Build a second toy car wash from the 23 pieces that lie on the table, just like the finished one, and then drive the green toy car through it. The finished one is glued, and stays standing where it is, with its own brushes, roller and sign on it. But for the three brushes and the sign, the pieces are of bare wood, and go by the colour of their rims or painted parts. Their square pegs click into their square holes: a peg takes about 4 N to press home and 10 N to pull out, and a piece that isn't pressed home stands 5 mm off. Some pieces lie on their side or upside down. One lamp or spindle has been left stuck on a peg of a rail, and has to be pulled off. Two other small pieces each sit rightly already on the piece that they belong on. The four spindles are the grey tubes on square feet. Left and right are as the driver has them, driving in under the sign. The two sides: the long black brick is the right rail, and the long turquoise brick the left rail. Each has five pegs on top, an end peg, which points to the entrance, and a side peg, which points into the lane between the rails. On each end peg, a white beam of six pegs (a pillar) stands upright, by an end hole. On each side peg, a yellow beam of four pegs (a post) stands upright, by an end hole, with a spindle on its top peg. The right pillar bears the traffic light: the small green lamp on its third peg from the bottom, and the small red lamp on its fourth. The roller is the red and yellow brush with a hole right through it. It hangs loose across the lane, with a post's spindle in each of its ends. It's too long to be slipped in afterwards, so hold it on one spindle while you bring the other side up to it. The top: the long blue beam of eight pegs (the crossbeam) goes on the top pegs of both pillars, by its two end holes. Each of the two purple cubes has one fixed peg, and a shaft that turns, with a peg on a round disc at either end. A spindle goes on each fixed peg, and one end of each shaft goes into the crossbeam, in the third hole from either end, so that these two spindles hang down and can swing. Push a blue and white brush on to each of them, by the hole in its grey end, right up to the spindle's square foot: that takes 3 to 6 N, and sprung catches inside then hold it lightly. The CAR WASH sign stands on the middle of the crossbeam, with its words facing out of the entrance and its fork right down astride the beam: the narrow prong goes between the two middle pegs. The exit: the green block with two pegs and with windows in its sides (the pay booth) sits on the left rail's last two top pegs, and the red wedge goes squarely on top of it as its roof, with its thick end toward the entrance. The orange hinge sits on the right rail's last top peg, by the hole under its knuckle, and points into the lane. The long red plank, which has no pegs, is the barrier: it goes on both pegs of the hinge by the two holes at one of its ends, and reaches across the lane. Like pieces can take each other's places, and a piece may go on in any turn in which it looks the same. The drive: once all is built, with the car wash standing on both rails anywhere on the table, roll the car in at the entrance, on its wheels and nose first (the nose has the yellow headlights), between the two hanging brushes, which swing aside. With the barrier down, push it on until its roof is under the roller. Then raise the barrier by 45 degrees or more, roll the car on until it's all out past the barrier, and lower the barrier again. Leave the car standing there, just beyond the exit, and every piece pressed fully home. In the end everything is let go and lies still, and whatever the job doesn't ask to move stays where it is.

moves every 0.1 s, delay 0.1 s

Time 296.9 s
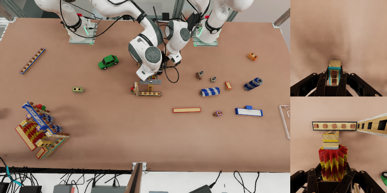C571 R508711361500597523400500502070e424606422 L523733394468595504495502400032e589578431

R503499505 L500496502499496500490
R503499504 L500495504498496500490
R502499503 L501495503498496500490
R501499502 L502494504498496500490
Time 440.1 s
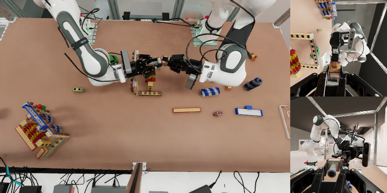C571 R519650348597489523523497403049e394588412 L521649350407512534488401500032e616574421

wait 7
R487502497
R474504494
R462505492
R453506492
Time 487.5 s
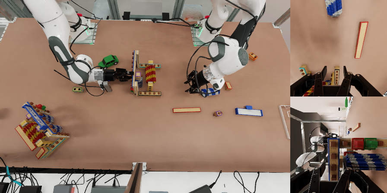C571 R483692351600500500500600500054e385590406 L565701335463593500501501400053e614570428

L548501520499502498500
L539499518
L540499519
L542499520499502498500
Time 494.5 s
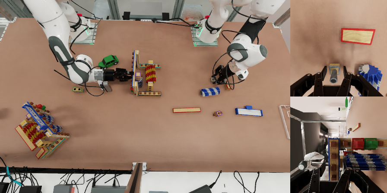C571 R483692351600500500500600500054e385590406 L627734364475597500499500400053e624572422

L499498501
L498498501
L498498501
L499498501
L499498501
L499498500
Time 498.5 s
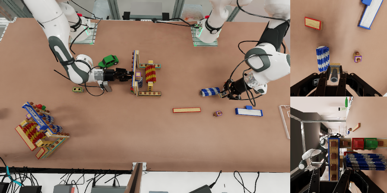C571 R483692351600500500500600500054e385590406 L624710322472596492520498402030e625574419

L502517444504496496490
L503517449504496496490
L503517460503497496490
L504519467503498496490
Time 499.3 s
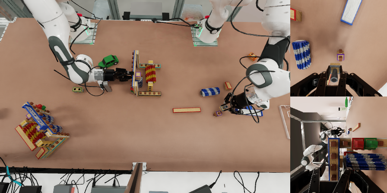C571 R483692351600500500500600500054e385590406 L623712303472596491527498404030e623583407

L505519486503499496490
L505521490503500496490
L505522492503499497490
L505523492503500497490
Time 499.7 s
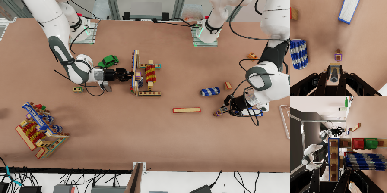C571 R483692351600500500500600500054e385590406 L623714302473596491527499404030e623585405

L505523491502499497490
L505520490502499497490
L504517490502499497490
L504515489501499497490
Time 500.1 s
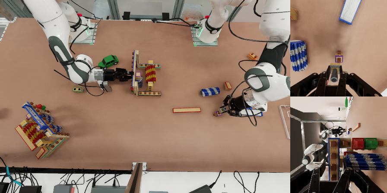C571 R483692351600500500500600500054e385590406 L623716302473596492527500404030e623586404

L504514489501499497490
L504514490501499497490
L504514490501499497490
L504514491501500497490
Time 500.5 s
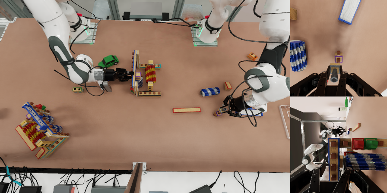C571 R483692351600500500500600500054e385590406 L623717301473596492528500404030e622587403

L504511493
L503507496
L503502498
L502498501
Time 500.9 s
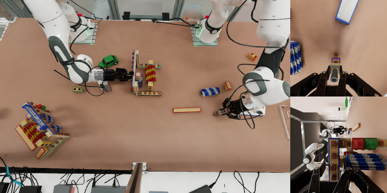C571 R483692351600500500500600500054e385590406 L624721299475597493528500404030e622589400

L501496502
L500496503
L500496503
L500496504
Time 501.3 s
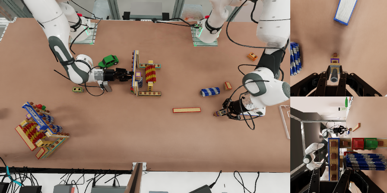C571 R483692351600500500500600500054e385590406 L625721298476597493527500404030e622590400

L499496503
L499497504
L499498504
L500499505
L500500505
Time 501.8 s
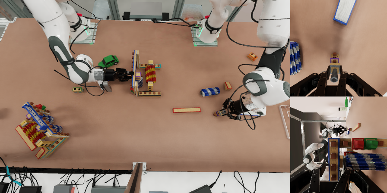C571 R483692351600500500500600500054e385590406 L624720298476597493527500404030e622589401

L500501505
L500500503
hold
hold
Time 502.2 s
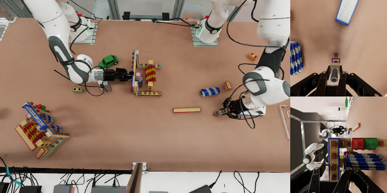C571 R483692351600500500500600500054e385590406 L624720300476597493527500404030e622589401

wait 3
L502503499
L503506499
L503506499
L503506499
L502506498
L502506497
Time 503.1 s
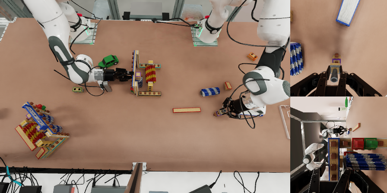C571 R483692351600500500500600500054e385590406 L625720300476597494528501404030e622589401

L501506497
L501506496
L501506496
L501506496
L501507496
L500506496
L499505496
L498503496
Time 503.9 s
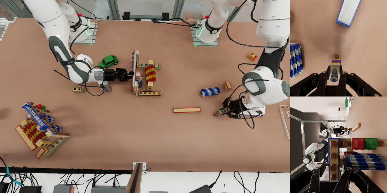C571 R483692351600500500500600500054e385590406 L625722300476597494528501404030e622589401

L497501495
L497500495
L497500496
L498500497
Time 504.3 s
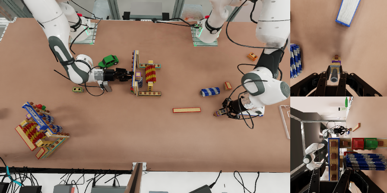C571 R483692351600500500500600500054e385590406 L625722300477597494527500404030e622590400

L498500497
L498500497
L498501497
L498501498
L498501499
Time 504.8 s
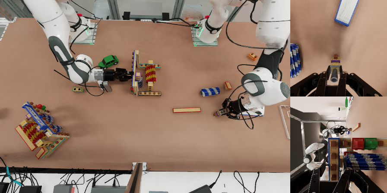C571 R483692351600500500500600500054e385590406 L625723299476597493527500404030e622590400

L498501500
hold
hold
L499501500
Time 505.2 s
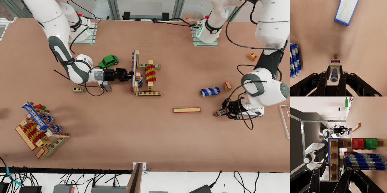C571 R483692351600500500500600500054e385590406 L625723299476597493527500404030e622591400

hold
L499501500
L499501500
hold
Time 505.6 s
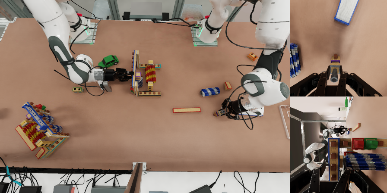C571 R483692351600500500500600500054e385590406 L624723299475597493527500404030e622591399

L499501500
hold
L499502500
L499502500
L499502500
L500502500
L500503500
L501503500
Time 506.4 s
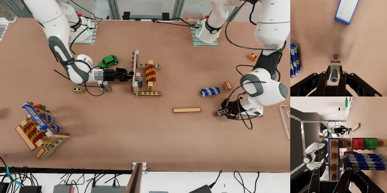C571 R483692351600500500500600500054e385590406 L624724299476597493527500404030e622591399

L501504500
L501503500
L500503500
L500503500
L500503500
L500503500
L500503500
L500503500
L500502500
L500502500
L501506502501500499490
L501510503
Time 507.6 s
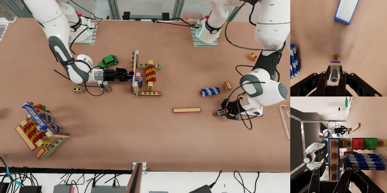C571 R483692351600500500500600500054e385590406 L624725299476597493527500404030e622591399

L501513504
L502516505502500498490
L502518506
L502523508503500498490
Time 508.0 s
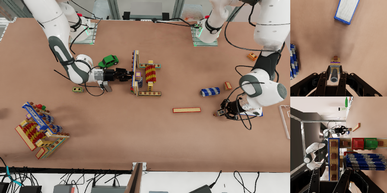C571 R483692351600500500500600500054e385590406 L624726299476597493527500404031e622592398

L502522508503500498490
L502522508503500498490
L502522508503500498490
L502522508503500498490
L502522508503500498490
L502522508503500498490
L502522508503500498490
L502522508503500498490
L502515506502500498490
L501507504501500499490
L501499502
L500491500500500500490
L500491500
L500491500
L500492500
L500492501
L500493502
L500494503
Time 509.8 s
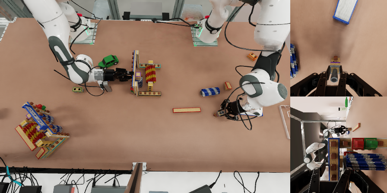C571 R483692351600500500500600500054e385590406 L624725298476597492527499404031e622592398

L500494504
L500495504
L500496505
L501498505
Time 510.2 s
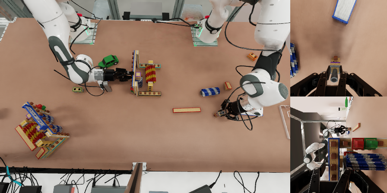C571 R483692351600500500500600500054e385590406 L624724298475597492527499404031e622591399

L502499505
L502501504
L501501504
L501501503
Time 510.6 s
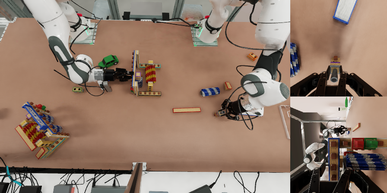C571 R483692351600500500500600500054e385590406 L624723298475597493527500404031e622591399

L500500502
hold
hold
hold
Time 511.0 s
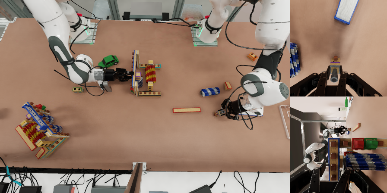C571 R483692351600500500500600500054e385590406 L624723299475597493528500404031e622591399

hold
hold
hold
hold
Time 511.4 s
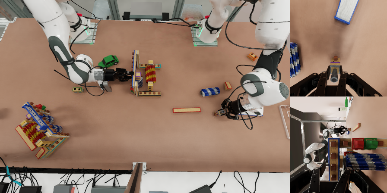C571 R483692351600500500500600500054e385590406 L624723299476597493527500404031e622590400

L500485501500501499490
L499468502
L489450512500506499490
L479438523500509500490
L469437536500512500490
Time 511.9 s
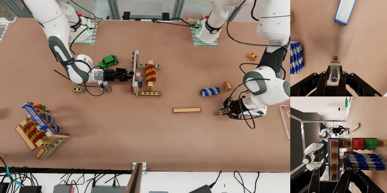C571 R483692351600500500500600500054e385590406 L623713300477597494523500403031e621585405

L463441544500512500490
L462458547500511500490
L464472546500510500490
L467484543500510500490
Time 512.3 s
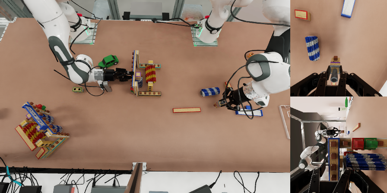C571 R483692351600500500500600500054e385590406 L611698312477597497511499401030e620576417

L478493530500507500490
L477497527499506500490
L475498526499507499490
L470499529498508499490
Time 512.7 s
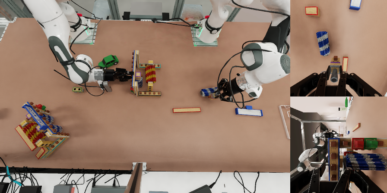C571 R483692351600500500500600500054e385590406 L604696322478597501504502400030e620571426

L475498521497506499490
L474497522497506500490
L473496524497506500490
L470496528497507500490
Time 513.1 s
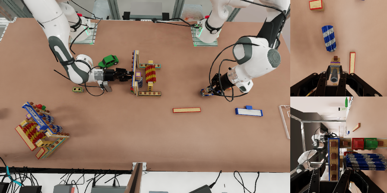C571 R483692351600500500500600500054e385590406 L596697331478598503497502400030e619569431

L476496520497506500490
L475495522497506500490
L474495523497507499490
L470496527497508499490
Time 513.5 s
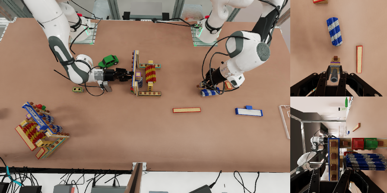C571 R483692351600500500500600500054e385590406 L588697340479598504490502401030e619567436

L476496520497506500490
L474496521497506500490
L474496522497506500490
L470496526497507500490
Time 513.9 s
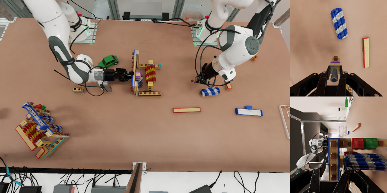C571 R483692351600500500500600500054e385590406 L580697348480598506483503402030e619566440

L475495519497505500490
L474495521497506501490
L473495522496506501490
L469495526496507501490
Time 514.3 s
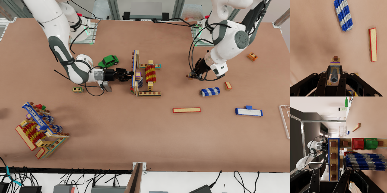C571 R483692351600500500500600500054e385590406 L573697357480598508476503403030e619565445

L475495519497505501490
L473494521497505501490
L472494522497506501490
L467495526497507501490
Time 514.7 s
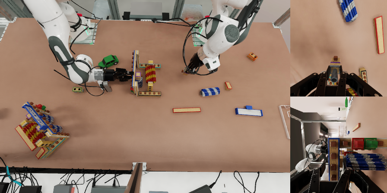C571 R483692351600500500500600500054e385590406 L566697365481598509469503405030e619564448

L473495519497505501490
L471495520497505502490
L470495522497506502490
L466495526498507503490
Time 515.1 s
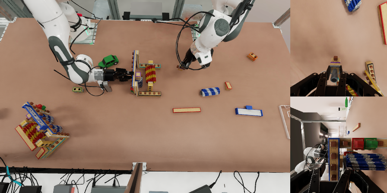C571 R483692351600500500500600500054e385590406 L558697374483598510463503407030e619564451

L471495520498505503490
L469494521498505503490
L467494523498505504490
L462494528498506504490
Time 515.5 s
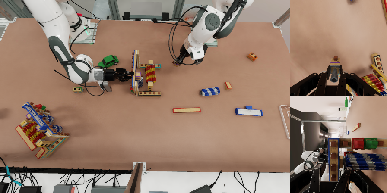C571 R483692351600500500500600500054e385590406 L551697382484598511455503411030e619563454

L468494522499504504490
L466494524499504504490
L464494525499504505490
L460494530500505505490
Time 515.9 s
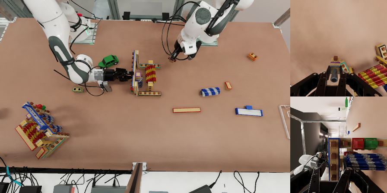C571 R483692351600500500500600500054e385590406 L544697390486598512449503414030e618563455

L466494523500503505490
L465498524500504505490
L464500525500504505490
L460504530500505505490
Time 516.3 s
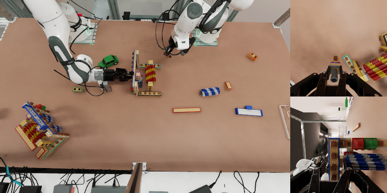C571 R483692351600500500500600500054e385590406 L536697398486598513444503417030e617563457

L466504523500504505490
L466513522501504505490
L466522520501505504490
L463530522502506504490
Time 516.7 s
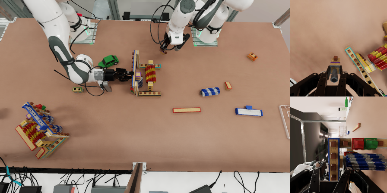C571 R483692351600500500500600500054e385590406 L530699406486598513439501421030e615564456

L467526517502505504490
L467530516503505504490
L466533514503506505490
L464535514503507505490
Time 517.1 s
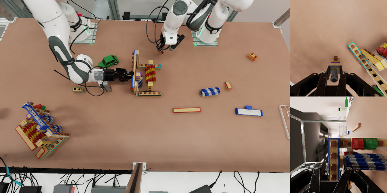C571 R483692351600500500500600500054e385590406 L526707413487598514434502425030e609565452

L467528510503505505490
L469528508503505505490
L471525505502504505490
L473523504502504505490
